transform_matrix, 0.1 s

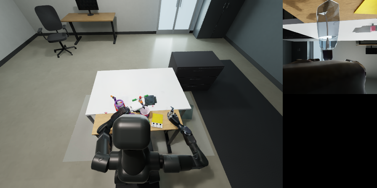R 466 -334 138, 94 -7 -34, 8 100 0, 57, tips -55 85 167, -60 158 180, -50 91 113, -69 94 108, -86 95 101. L 467 -26 188, 15 -26 -95, 49 -82 30, 44, tips -5 113 152, -4 179 160, 16 107 102, 27 112 103, 43 113 105. Camera -95 -35 1141, 63 1 -78, 2 -100 0
right matrix: -0.341 0.079 0.937 0.466 0.028 0.997 -0.074 -0.334 -0.940 0.001 -0.342 0.138; gripper: 0.057; thumb: -0.055 0.085 0.167; index: -0.060 0.158 0.180; middle: -0.050 0.091 0.113; ring: -0.069 0.094 0.108; little: -0.086 0.095 0.101
left matrix: 0.862 0.485 0.145 0.467 0.506 -0.821 -0.262 -0.026 -0.008 0.299 -0.954 0.188; gripper: 0.044; thumb: -0.005 0.113 0.152; index: -0.004 0.179 0.160; middle: 0.016 0.107 0.102; ring: 0.027 0.112 0.103; little: 0.043 0.113 0.105

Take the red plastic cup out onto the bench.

right matrix: -0.342 0.081 0.936 0.466 0.028 0.997 -0.076 -0.334 -0.939 0.001 -0.343 0.138; gripper: 0.062; index: -0.060 0.157 0.180
left matrix: 0.866 0.486 0.119 0.464 0.500 -0.840 -0.210 -0.025 -0.002 0.242 -0.970 0.182; gripper: 0.050; thumb: -0.005 0.114 0.152; index: -0.004 0.178 0.160
